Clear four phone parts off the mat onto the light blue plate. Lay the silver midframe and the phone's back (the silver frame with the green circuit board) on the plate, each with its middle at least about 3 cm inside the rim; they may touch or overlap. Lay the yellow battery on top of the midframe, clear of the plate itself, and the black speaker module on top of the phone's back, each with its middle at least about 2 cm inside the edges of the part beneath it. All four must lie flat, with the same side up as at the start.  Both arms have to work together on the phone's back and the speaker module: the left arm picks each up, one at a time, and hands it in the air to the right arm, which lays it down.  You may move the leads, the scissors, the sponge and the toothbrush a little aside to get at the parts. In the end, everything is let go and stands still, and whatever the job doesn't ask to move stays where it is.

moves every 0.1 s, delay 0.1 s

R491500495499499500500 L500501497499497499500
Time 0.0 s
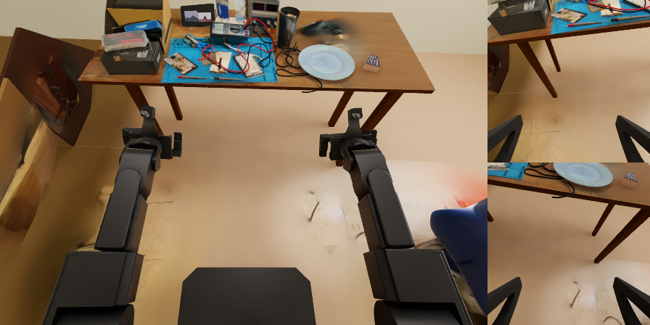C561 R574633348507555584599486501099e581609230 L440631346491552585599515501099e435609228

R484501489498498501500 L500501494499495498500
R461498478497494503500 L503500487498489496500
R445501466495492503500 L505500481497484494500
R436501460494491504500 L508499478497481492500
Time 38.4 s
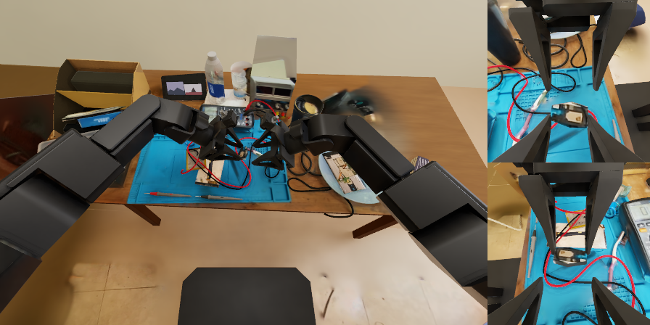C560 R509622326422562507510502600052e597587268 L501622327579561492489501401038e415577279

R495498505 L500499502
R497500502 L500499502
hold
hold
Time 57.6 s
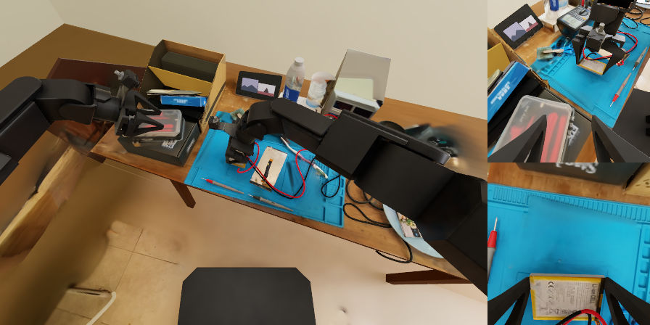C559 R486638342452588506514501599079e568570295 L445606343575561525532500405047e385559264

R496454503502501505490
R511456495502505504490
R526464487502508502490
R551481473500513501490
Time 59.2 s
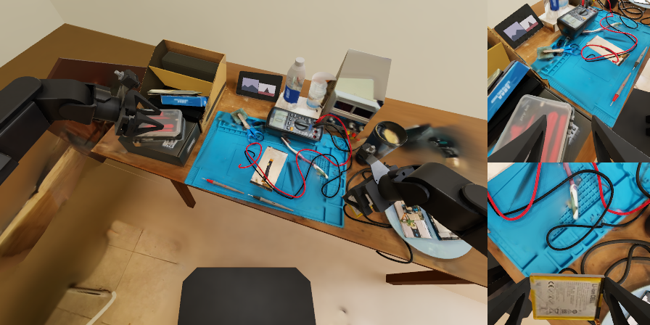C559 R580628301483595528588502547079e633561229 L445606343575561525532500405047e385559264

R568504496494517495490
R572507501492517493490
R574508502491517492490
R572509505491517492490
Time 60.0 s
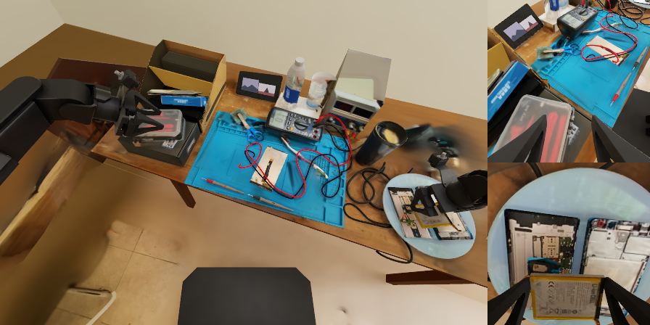C559 R627637297506600505599494509069e638552227 L445606343575561525532500405047e385559264

R533497510498508497500
R515496508500504499500
R506494510e499503501
R500500500500500500500
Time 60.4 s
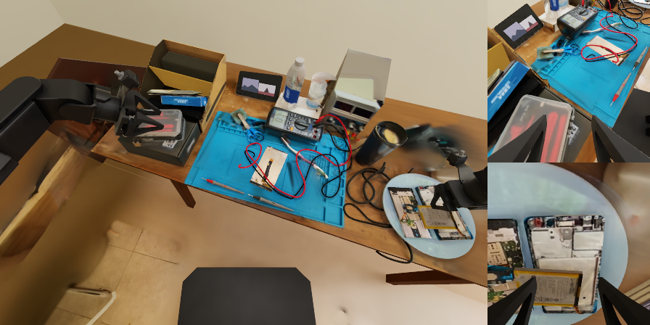C559 R635637298509600501600491503066e638552228 L445606343575561525532500405047e385559264

R500500500
R498502499
R498500502
R498500503
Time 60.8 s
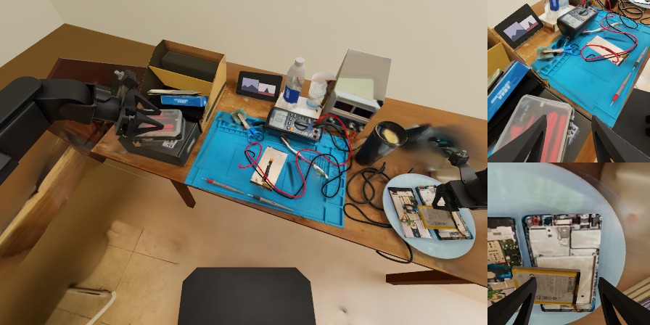C559 R636637297510600501599490503066e638552228 L445606343575561525532500405047e385559264

R498500503
R497500502500500500530
R496500500500501500530
R491500495501502501519
R485501488501503502500
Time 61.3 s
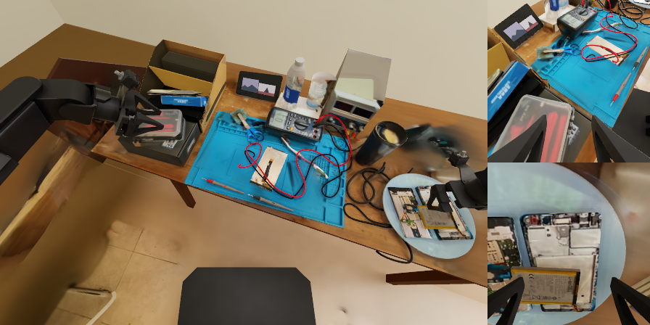C559 R636637297511599501599489500095e638552227 L445606343575561525532500405047e385559264

R480501483500503502500
R480499485500503502500
R484497494
R489497499
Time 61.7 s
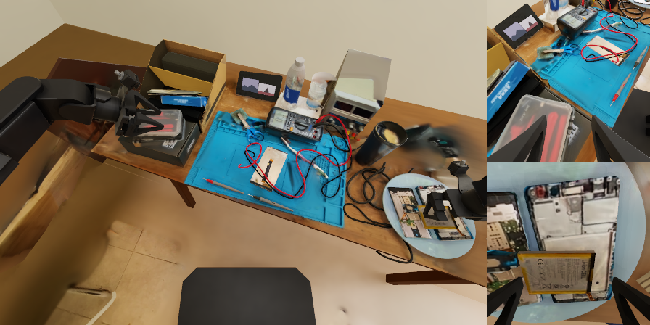C559 R631639290510600499599490495096e638552224 L445606343575561525532500405047e385559264

R494502501
R496507501
R496507500
R497505499
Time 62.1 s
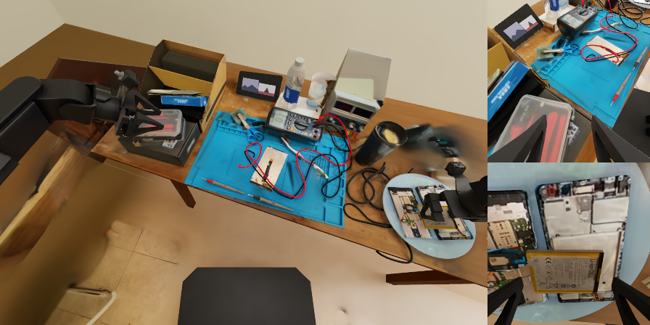C559 R630640290508600500600492495096e638553223 L445606343575561525532500405047e385559264

R499502500
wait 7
R500503501
R500506501
R500507500
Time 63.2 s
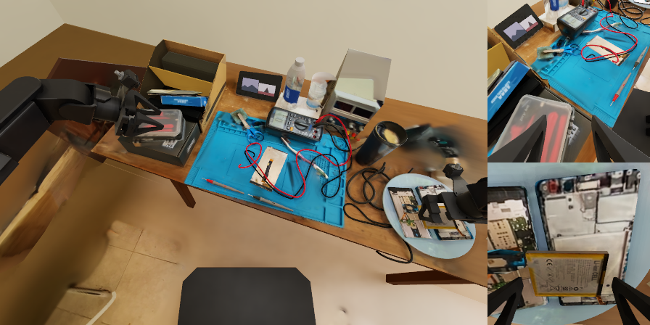C559 R629642289508600499600492495096e637554223 L445606343575561525532500405047e385559264

R500505502
R501503504
R500500500
R500500500
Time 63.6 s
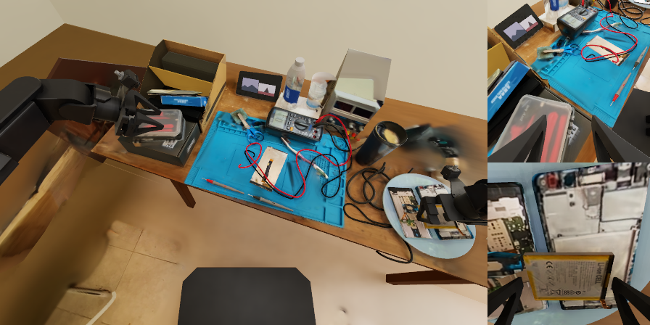C559 R630642290508600500600492495096e637555223 L445606343575561525532500405047e385559264

R499499500
hold
R500498501500499500472
R501498501500499500472
R502498501500500500483
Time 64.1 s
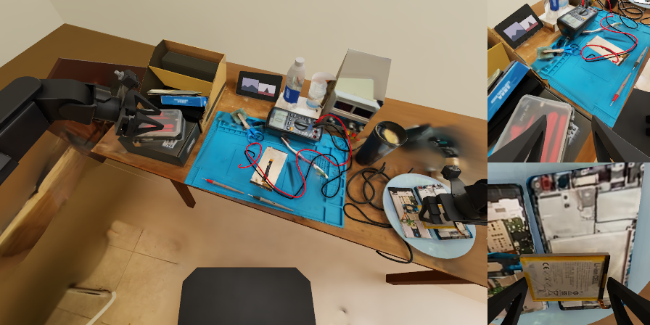C559 R630642290508600500600492496080e637555224 L445606343575561525532500405047e385559264

R502498500500500500489
R503498500500500499489
R503498501500500499489
R503494501
R504491501
R508489503500497499490
R512488505500494499490
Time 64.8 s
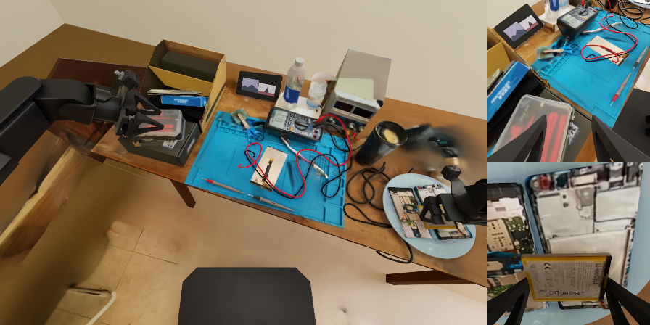C559 R630641290508600499600492498079e637554224 L445606343575561525532500405047e385559264

R515490507500494499490
R518493508500495499490
R516493509501496499490
R513493507
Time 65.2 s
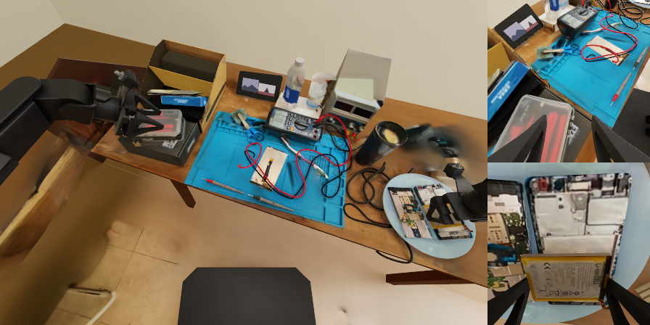C559 R633640291507600499600493507079e638551225 L445606343575561525532500405047e385559264

R509495504
R505495505
R504495505
R504495505
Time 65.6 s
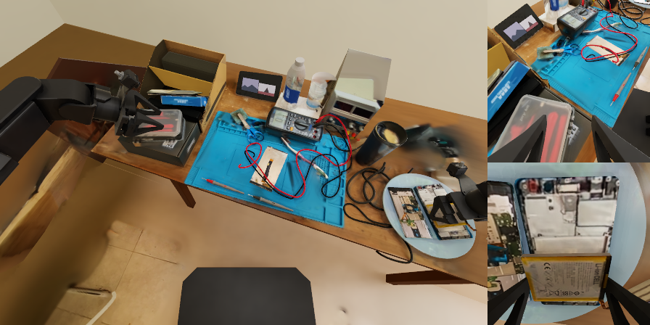C559 R635640291508600499599492507079e639550225 L445606343575561525532500405047e385559264

R504495505
R504496504
R503497502
hold
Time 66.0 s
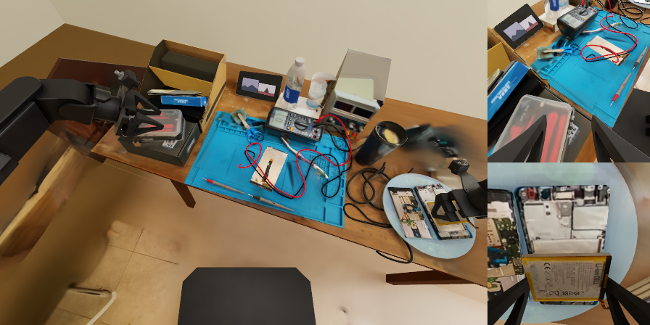C559 R636638292508600500599492507079e639550226 L445606343575561525532500405047e385559264

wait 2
R499505501500498499490
R497510503
R497511502
R494510501
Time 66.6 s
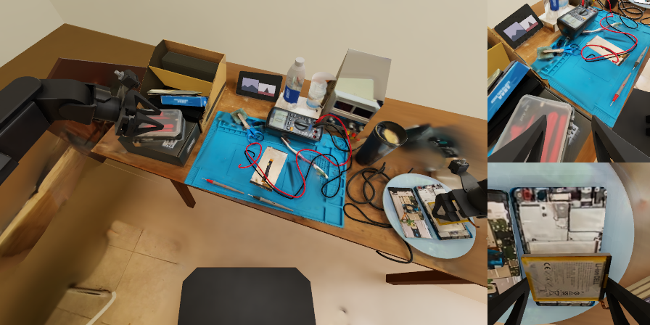C559 R636639293510600500599490508079e639550226 L445606343575561525532500405047e385559264

R494509499499499502514
R494506500499499501509
R495505501500500501506
R494505500
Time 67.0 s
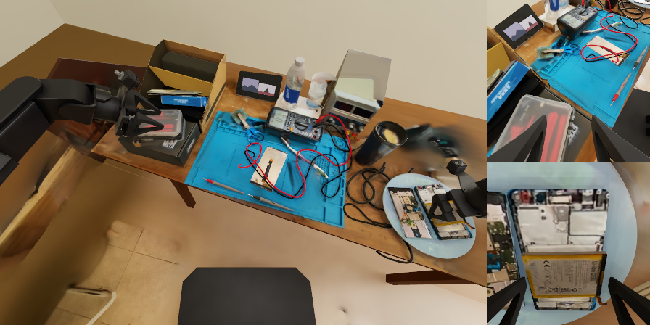C559 R636640293509600500599491508088e638551227 L445606343575561525532500405047e385559264

R494505500
R495505499
R497501500
R499496500
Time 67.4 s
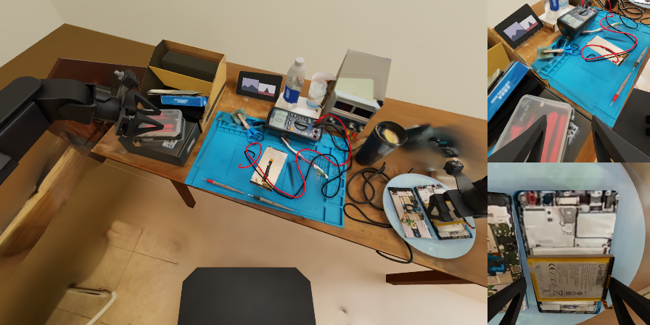C559 R635641293508600500599492509088e638551226 L445606343575561525532500405047e385559264

R499480497
R499465494
R502458484
R503461475
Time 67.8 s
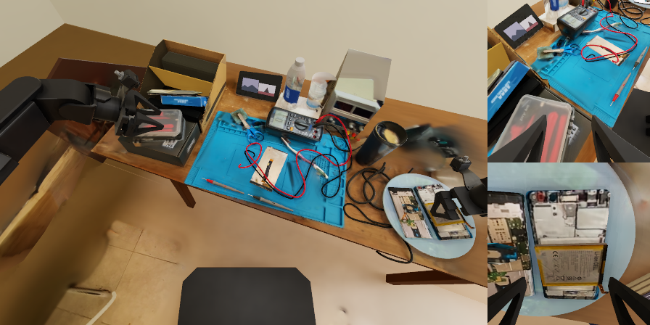C559 R635632291508600500599492507088e640545224 L445606343575561525532500405047e385559264

R499474476
R497483484499497499500
R496490494
R497495495
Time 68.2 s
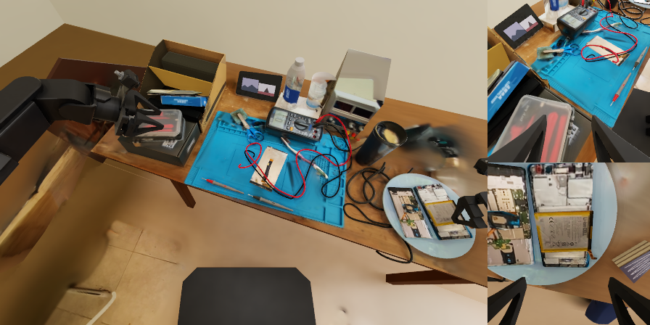C559 R636625285509600500599491508088e644534221 L445606343575561525532500405047e385559264

R498497498
R499497498
R499497498
R499498498
R499498499
